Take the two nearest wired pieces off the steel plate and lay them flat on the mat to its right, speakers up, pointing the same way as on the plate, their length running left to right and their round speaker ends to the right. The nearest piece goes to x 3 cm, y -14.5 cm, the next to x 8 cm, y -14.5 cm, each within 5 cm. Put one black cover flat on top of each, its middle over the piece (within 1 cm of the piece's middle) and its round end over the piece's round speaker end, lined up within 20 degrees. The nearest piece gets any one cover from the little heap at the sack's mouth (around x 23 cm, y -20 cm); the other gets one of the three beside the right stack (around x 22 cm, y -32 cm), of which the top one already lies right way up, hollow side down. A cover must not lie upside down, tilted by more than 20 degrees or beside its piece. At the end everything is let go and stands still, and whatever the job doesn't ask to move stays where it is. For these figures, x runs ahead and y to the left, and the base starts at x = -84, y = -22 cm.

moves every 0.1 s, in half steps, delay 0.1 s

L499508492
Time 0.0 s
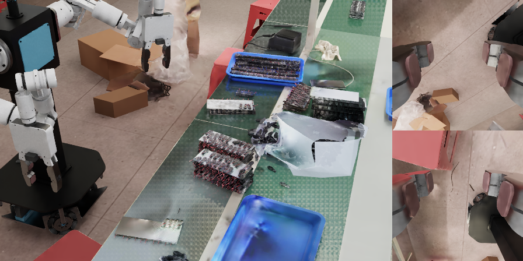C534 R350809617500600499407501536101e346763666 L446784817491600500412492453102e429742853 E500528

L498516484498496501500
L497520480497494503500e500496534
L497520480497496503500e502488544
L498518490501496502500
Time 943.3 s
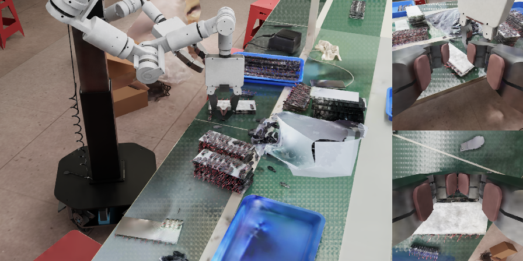C534 R526779691500600497400501508016e451700679 L508739730566546441432504427046e379726843 E500528

hold
hold
hold
hold
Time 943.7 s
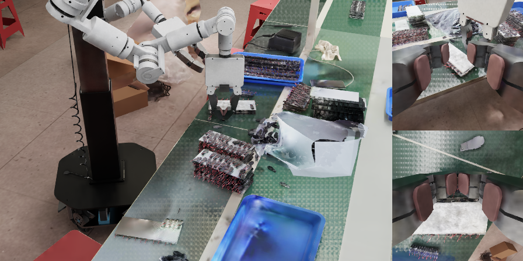C534 R526779691500600497400501508016e451700679 L508739730566546441432504427047e379726843 E500528

hold
hold
hold
hold
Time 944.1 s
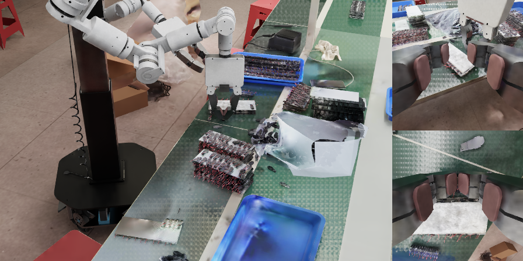C534 R526779691500600497400501508016e451700679 L508739730566546441432504427047e379726843 E500528

hold
hold
hold
hold
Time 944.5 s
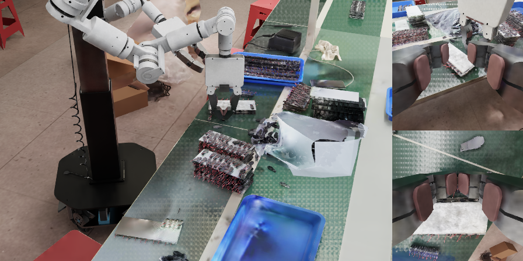C534 R526779691500600497400501508016e451700679 L508739730566546441432504427047e379726843 E500528

hold
hold
hold
hold
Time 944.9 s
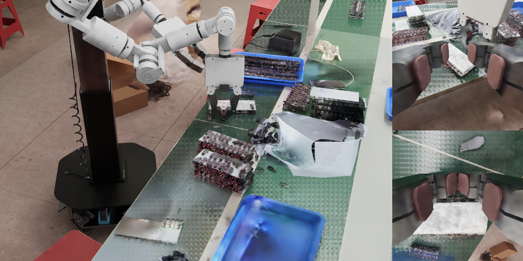C534 R526779691500600497400501508016e451700679 L508739730566546441432504427047e379726843 E500528

hold
hold
hold
hold
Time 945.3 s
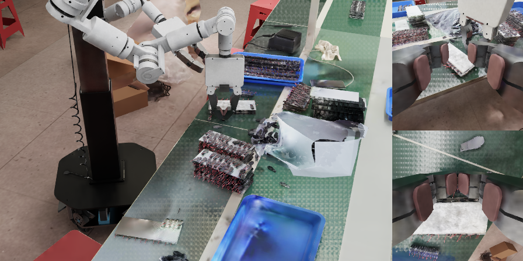C534 R526779691500600497400501508016e451700679 L508739730566546441432504427048e379726843 E500528

hold
hold
hold
hold
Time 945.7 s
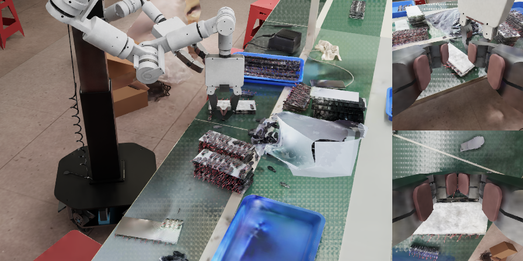C534 R526779690500600497400501508016e451700679 L508739730566546441432504427048e379726843 E500528

hold
hold
hold
hold
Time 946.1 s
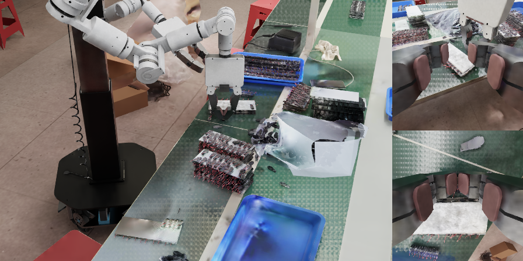C534 R526779690500600497400501508016e451700679 L508739730566546441432504427048e379726843 E500528

hold
hold
hold
hold
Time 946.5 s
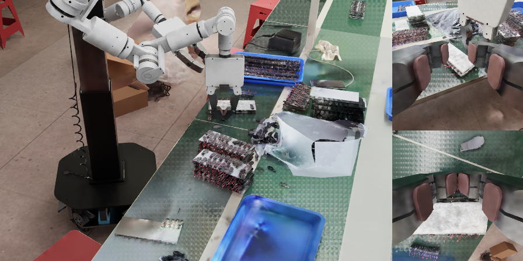C534 R526779690500600497400501508016e451700679 L508739730566546441432504427047e379726843 E500528

hold
hold
hold
hold
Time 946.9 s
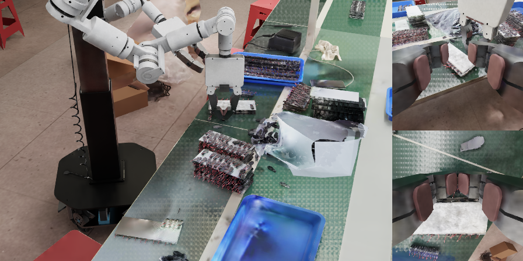C534 R526779690500600497400501508016e451700679 L508739730566546441432504427047e379726843 E500528

hold
hold
hold
hold
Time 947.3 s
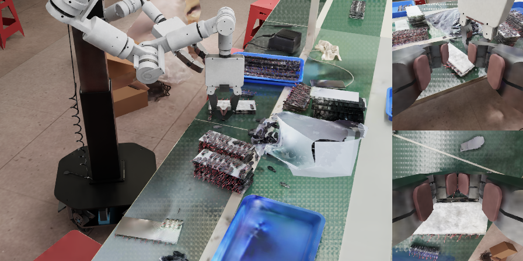C534 R526779690500600497400501508016e451700679 L508739730566546441432504427047e379726843 E500528

hold
hold
hold
hold
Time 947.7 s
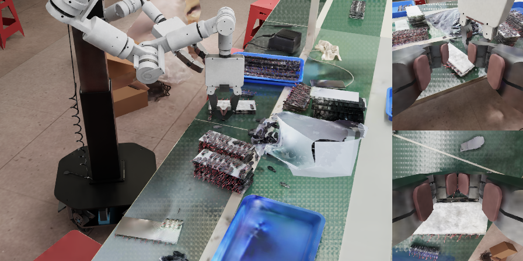C534 R526779690500600497400501508016e451700679 L508739730566546441432504427046e379726843 E500528

hold
hold
hold
hold
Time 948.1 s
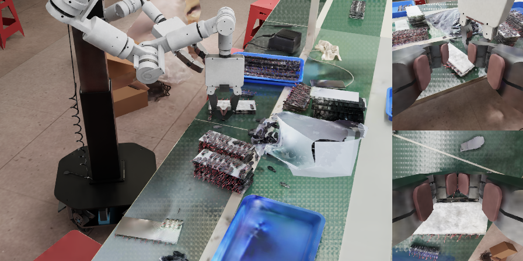C534 R526779690500600497400501508016e451700679 L508739730566546441432504427046e379726843 E500528

hold
hold
hold
hold
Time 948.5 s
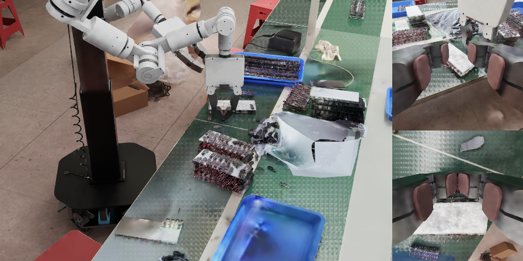C534 R526779690500600497400501508016e451700679 L508739730566546441432504427046e379726843 E500528

hold
hold
hold
hold
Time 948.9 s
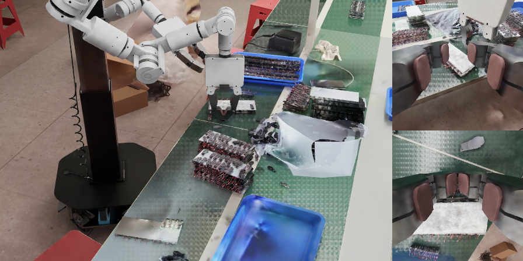C534 R526779690500600497400501508016e451700679 L508739730566546441432504427045e379726843 E500528

hold
hold
hold
hold
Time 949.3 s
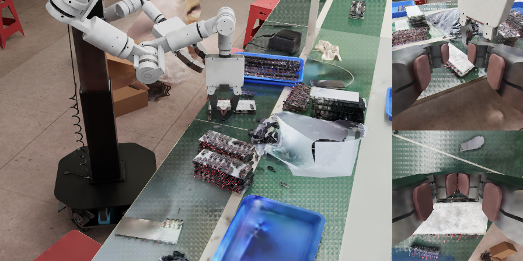C534 R526779690500600497400501508016e451700679 L508739730566546441432504427045e379726843 E500528

hold
hold
hold
hold
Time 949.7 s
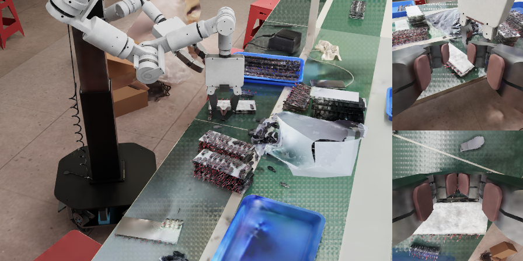C534 R526779690500600497400501508016e451700679 L508739730566546441432504427045e379726843 E500528

hold
hold
hold
hold
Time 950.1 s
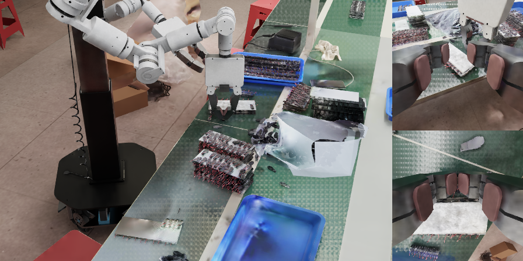C534 R526779690500600497400501508016e451700679 L508739730566546441432504427045e379726843 E500528

hold
hold
hold
hold
